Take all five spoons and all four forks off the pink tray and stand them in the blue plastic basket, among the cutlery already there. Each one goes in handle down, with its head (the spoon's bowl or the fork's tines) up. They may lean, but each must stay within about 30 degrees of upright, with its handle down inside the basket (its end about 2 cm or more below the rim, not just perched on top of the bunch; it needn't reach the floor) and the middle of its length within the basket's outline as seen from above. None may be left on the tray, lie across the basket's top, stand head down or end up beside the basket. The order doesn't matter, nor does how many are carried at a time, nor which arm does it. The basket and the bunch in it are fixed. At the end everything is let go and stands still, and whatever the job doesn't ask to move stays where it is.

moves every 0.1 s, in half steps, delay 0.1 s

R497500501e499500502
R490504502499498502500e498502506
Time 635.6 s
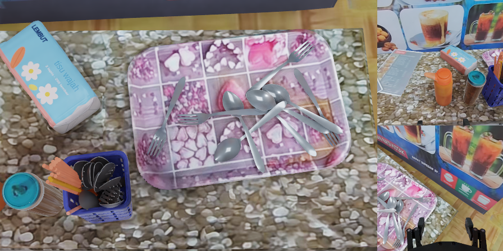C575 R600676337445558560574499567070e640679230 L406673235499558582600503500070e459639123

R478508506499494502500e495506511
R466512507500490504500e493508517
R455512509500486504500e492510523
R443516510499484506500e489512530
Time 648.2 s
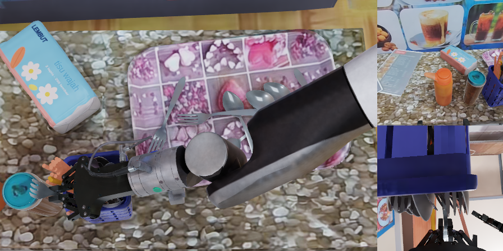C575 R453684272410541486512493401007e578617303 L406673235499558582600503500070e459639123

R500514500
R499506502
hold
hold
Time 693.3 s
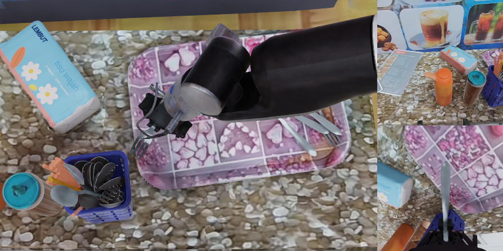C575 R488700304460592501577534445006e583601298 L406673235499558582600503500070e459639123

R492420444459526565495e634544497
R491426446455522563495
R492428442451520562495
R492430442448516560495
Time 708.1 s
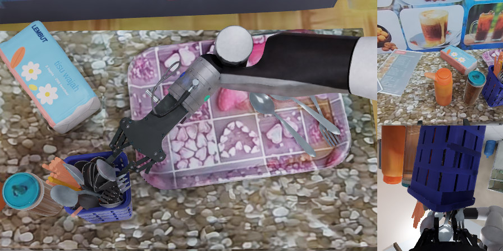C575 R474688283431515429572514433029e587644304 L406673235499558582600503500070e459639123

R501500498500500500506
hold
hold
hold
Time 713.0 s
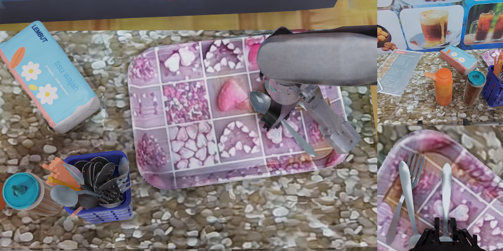C575 R548734316510599491429501429019e603624303 L406673235499558582600503500070e459639123

hold
hold
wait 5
R498500499498500499482
R500500500498500499482
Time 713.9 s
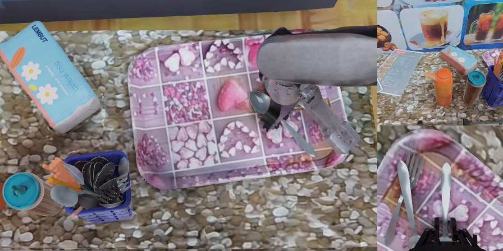C575 R548734316510599490429500429015e602624303 L406673235499558582600503500070e459639123

R498500499500500500490
R500500500500500500490
R500500500500500500490
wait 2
R501494498
R501488498
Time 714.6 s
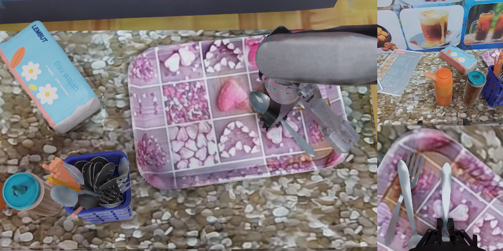C575 R548734316510599490429500429011e602624303 L406673235499558582600503500070e459639123

R499468502
R498452504501500503490
R477444514504502511490
R457442518504504515490
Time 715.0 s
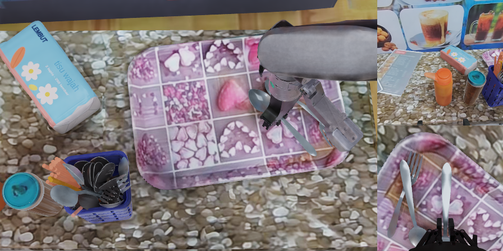C575 R547727316508599490429498429011e603621302 L406673235499558582600503500070e459639123

R418450528507506529490
R391462536509506539490
R379466537507504544490
R374468535506502546490
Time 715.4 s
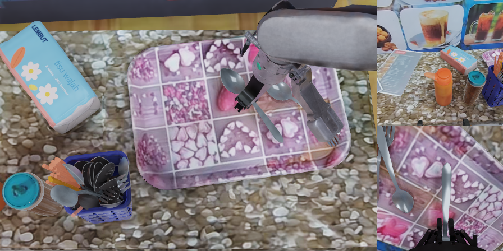C575 R528718322485599495429486431011e604620301 L406673235499558582600503500070e459639123

R373458532508498547490
R373452526510494548490
R375438518509488550490
R382432512508484547490
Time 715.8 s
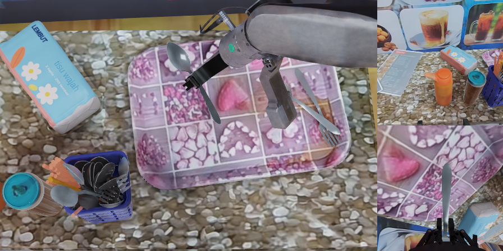C575 R501708328452587500440467427011e603624302 L406673235499558582600503500070e459639123

R387420505510482548490
R391414494511478550490e482524505
R404406480512470549490e485522504
R413404469512466549490
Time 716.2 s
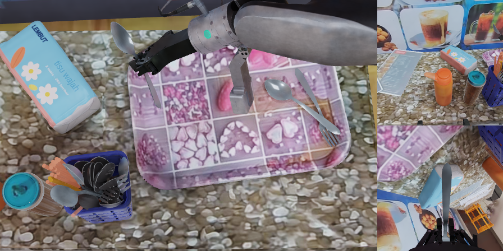C575 R478690328424564496467455417011e600628303 L406673235499558582600503500070e459639123

R427398453513460549490
R439398441517454547490
R460404426520448544490
R476410414520444544490
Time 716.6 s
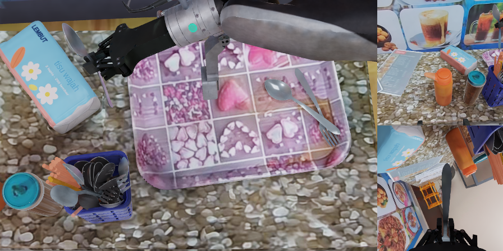C575 R464669317410536474512462408011e595630304 L406673235499558582600503500070e459639123

R504432410521440537490
R523450407525438533490
R533468418524444526490
R537480429522450520490
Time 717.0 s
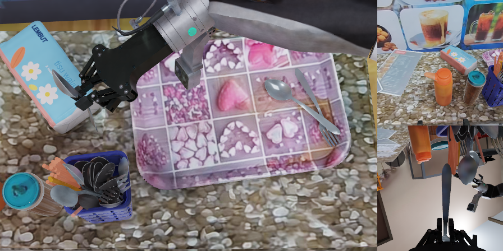C575 R466656298423520440559485420011e589630305 L406673235499558582600503500070e459639123

R529488454516466513490
R518494473511478509490
R507498488507490505490
R500498496
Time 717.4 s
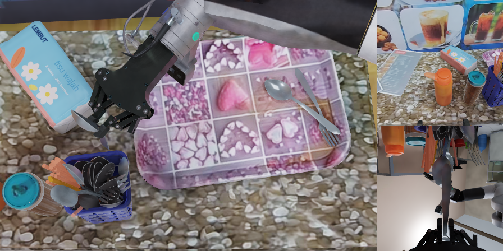C575 R472654289437521425576499435011e586630305 L406673235499558582600503500070e459639123

hold
hold
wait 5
R501506498503500497508
R500514496509498493500
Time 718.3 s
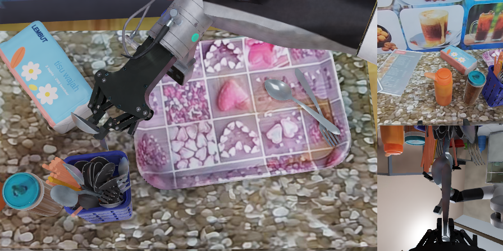C575 R472654289437522425576500436011e585630305 L406673235499558582600503500070e459639123

R500528496509498493500
R498538495506498496500
R499546493
R498550495
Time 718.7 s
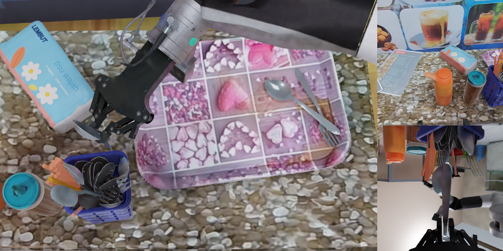C575 R472659288438528426577502436011e585629305 L406673235499558582600503500070e459639123

R500550496
R498550495
R500544496
R499540497e491504500
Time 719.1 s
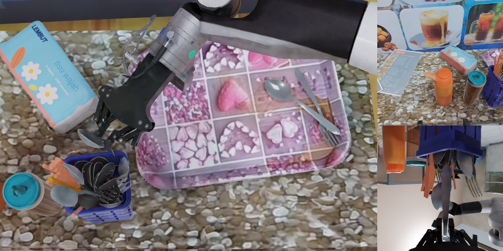C575 R472668288438528426577502436011e584633305 L406673235499558582600503500070e459639123

R499536497e491502500
R499534497
R501532498
R501536498
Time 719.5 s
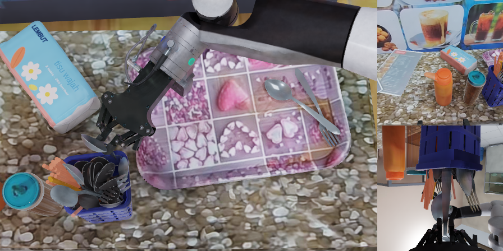C575 R472674288438528426577502436011e582634305 L406673235499558582600503500070e459639123

R501530498
R499524497
R499514497
R499508497
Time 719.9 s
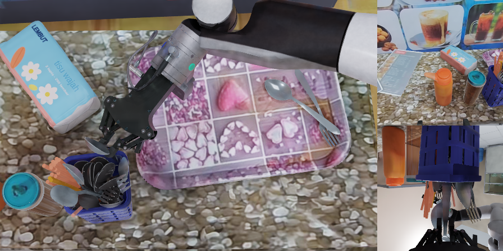C575 R472679288439528426577501436011e581636305 L406673235499558582600503500070e459639123

R501506498
R501506498
R501504498
R499504497
R499504497
R501504498
R501504498
R501504498
R501504498
R501504498
R501504498
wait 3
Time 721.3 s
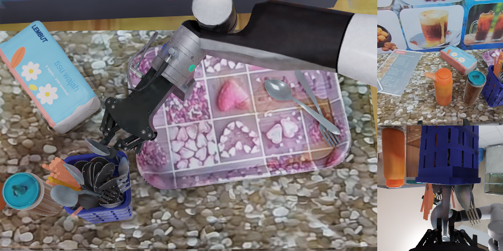C575 R472680288439528426577501436011e581637305 L406673235499558582600503500070e459639123

hold
R498500499500500500533
R498500499500500500533
R500500500500500500523
R499500502500502500506
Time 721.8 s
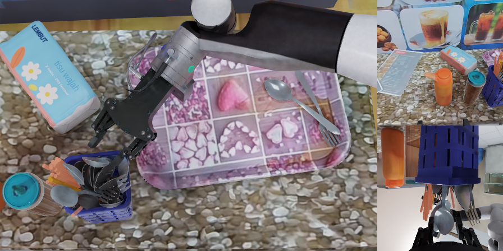C575 R472680287439528426577501437040e581637305 L406673235499558582600503500070e459639123

hold
hold
hold
hold
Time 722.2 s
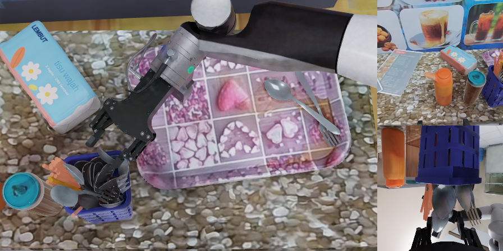C575 R471680287438528426577501436043e581637305 L406673235499558582600503500070e459639123

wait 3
R505500504
R508498508
R516494518500502500500
R521492527500506500500
R527494542496520494500
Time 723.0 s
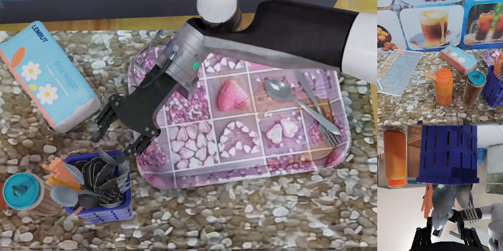C575 R474679290437528427576501435043e584636305 L406673235499558582600503500070e459639123

R531498548494530489500
R539512556491542481500
R541524557488550473500
R548542556486554466500
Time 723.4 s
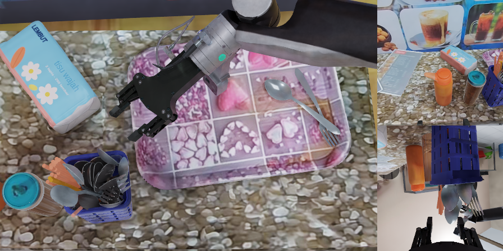C575 R480682300424532443556489418043e597633304 L406673235499558582600503500070e459639123

R550550555486554461500
R563558551488550458500e558468482
R570560550491548455500e547466481
R584562547494544449500
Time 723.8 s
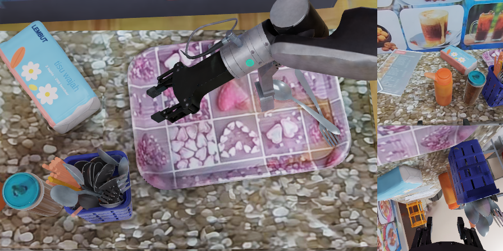C575 R491694312420553471514469406043e610629300 L406673235499558582600503500070e459639123

R591562542494542449500
R600560537496538448500
R609560530496534444500
R613554525497530442500
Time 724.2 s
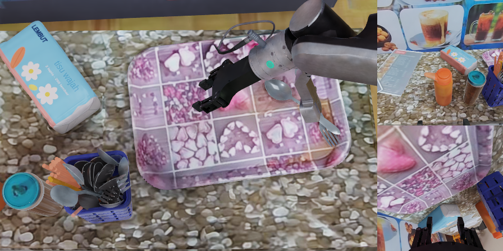C575 R512709320442581490472468410043e616624298 L406673235499558582600503500070e459639123

R616550520496524444500
R619544512496518444500
R624538510495516441500
R611528506495510446500
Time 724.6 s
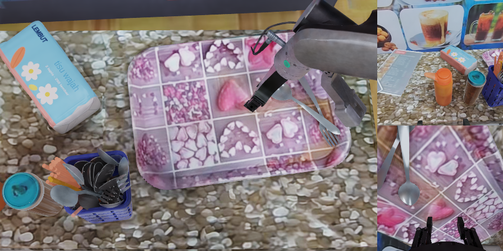C575 R538719323480598494445484418043e615620298 L406673235499558582600503500070e459639123

R596520505496506455500e458470510
R566512503498504469500e469476506
R543506506500502480500
R516502503500500491500
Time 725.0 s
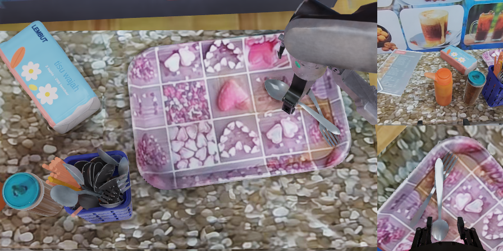C575 R556724324508599491439498421043e609616299 L406673235499558582600503500070e459639123

R504500502
hold
hold
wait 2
R497504501500498500475
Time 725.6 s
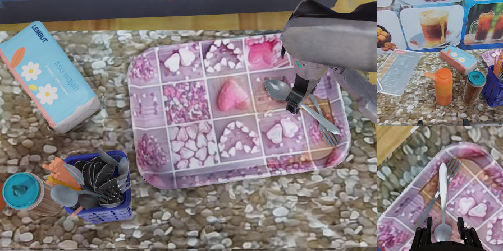C575 R558724324511599491439500421043e608616300 L406673235499558582600503500070e459639123

R498508504500498500475
R497520501499498502483
R497530501
R496536498
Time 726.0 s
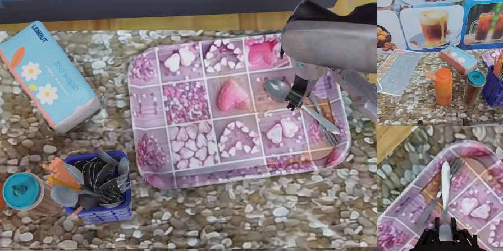C575 R558726325511599492440500420019e607617300 L406673235499558582600503500070e459639123

R496538498
R497528497
R497520497
R496510498
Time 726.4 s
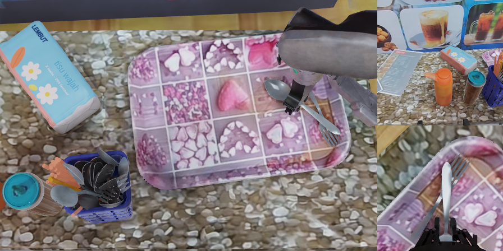C575 R558732325511599492440500420019e606621301 L406673235499558582600503500070e459639123

R496504498
hold
hold
hold
hold
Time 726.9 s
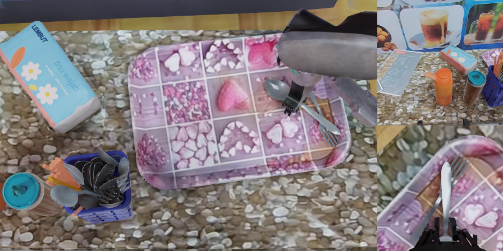C575 R558733325511599491440500420019e606622301 L406673235499558582600503500070e459639123

hold
hold
R500500500500498500482
R500500500500498500482
R500500500500500500489
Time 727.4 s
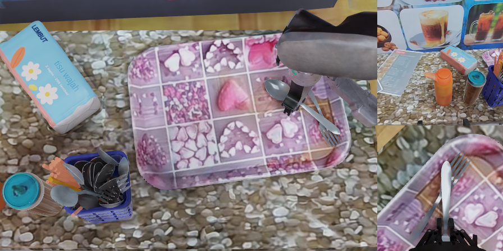C575 R557733325511599492440500420012e606622301 L406673235499558582600503500070e459639123

R500500500500500500490
R500500500500500500489
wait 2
R501494498
R501488498
R500466500
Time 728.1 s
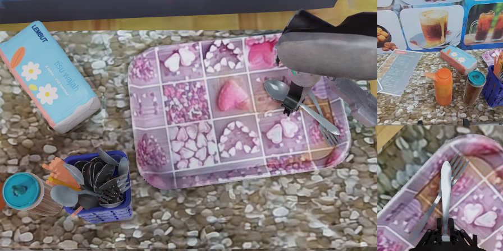C575 R557733324511599491440499420011e606621301 L406673235499558582600503500070e459639123

R497448503
R472432505503502514490
R448426504504502526490
R413428499504502541490
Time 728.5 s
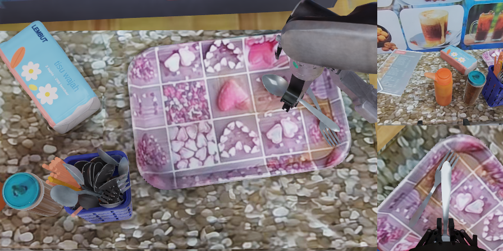C575 R553723324505600492440496420011e609617300 L406673235499558582600503500070e459639123

R386432496504500552490
R375432492503494558490
R372430488502490562490
R376426479502486562490e521510492
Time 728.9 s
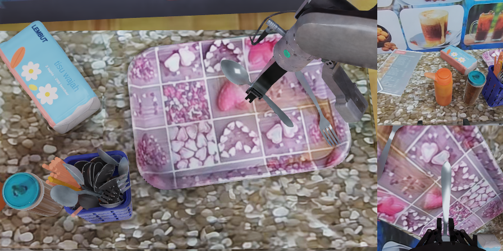C575 R529708323467594494448476418011e616617297 L406673235499558582600503500070e459639123

R382422475502482560490e511510496
R391414470503474558490
R393410465502470560490
R403408458503464558490
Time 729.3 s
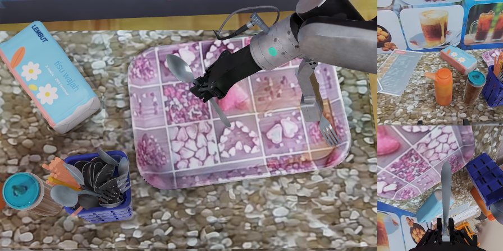C575 R503691317430570486477460411011e617620296 L406673235499558582600503500070e459639123

R409406449506458557490
R418404443508452556490
R426406435509448554490
R438416432513444551490
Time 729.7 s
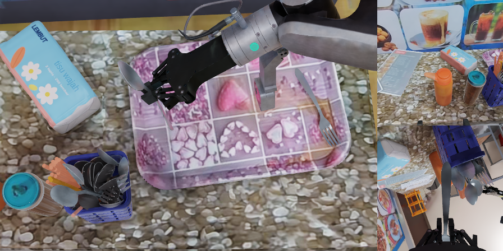C575 R485670306415537462525465410011e611624300 L406673235499558582600503500070e459639123

R448424429516440548490
R460448437517446542490
R467466444517452536490
R482486462512466523490
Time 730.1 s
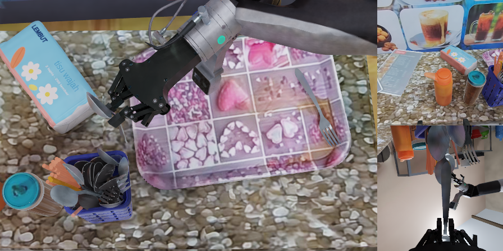C575 R476655293428516432567491427011e595627304 L406673235499558582600503500070e459639123

R486496477508480512490
R493502491504490506490
R497500497
hold
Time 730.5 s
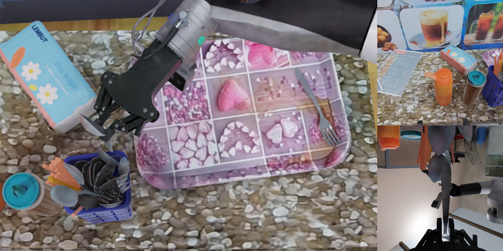C575 R474654288437514424577501436011e586629305 L406673235499558582600503500070e459639123

hold
hold
R501506503500502500508
R502512505
R501526507499502497500
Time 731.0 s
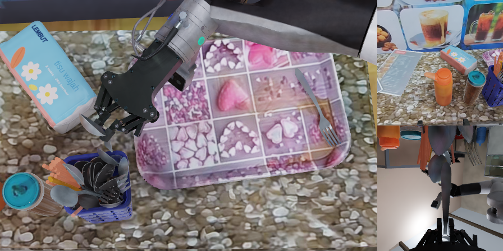C575 R474655288437514424577501436011e586630305 L406673235499558582600503500070e459639123

R502538505
R500546500
R499548497
R497548497
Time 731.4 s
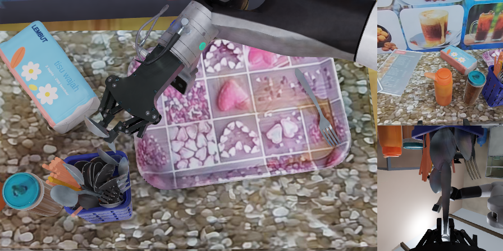C575 R474661289436514424577501436012e586633305 L406673235499558582600503500070e459639123

R497546497
R499542497
R498538499
R498534499
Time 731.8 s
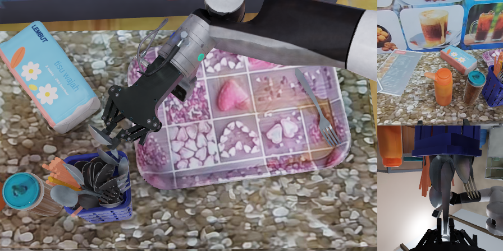C575 R474669289436514424577501436012e584637305 L406673235499558582600503500070e459639123

R498532499
R500532500
R501534498
R501528498
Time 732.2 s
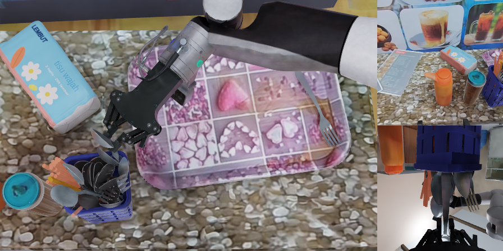C575 R473675289436514424577501436012e583639304 L406673235499558582600503500070e459639123

R501522498
R501512498
R501506498
hold
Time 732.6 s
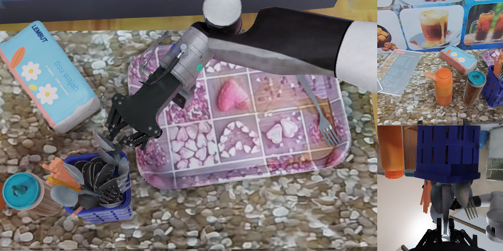C575 R473678289436514424577500436012e582641304 L406673235499558582600503500070e459639123

hold
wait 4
R500502500500500500532
R500502500500500500532
R500500500500500500523
